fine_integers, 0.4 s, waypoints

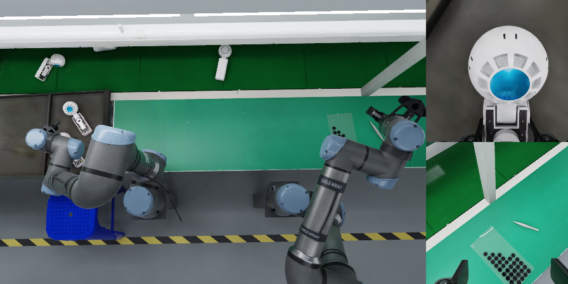R 257 -589 411, 36 -30 -88, -63 -77 1, 88. L 233 656 31, 0 0 -100, 59 -81 0, 45. Camera -17 6 1494, 19 0 -98, -2 -100 0
25721,-58917,41057,27244,-9711,6791,8759,23325,65637,3093,-29879,-9655,-85,4470

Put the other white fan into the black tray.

25725,-58913,41058,27232,-9733,6787,8760,23255,65447,2785,-29871,-9653,-97,6799
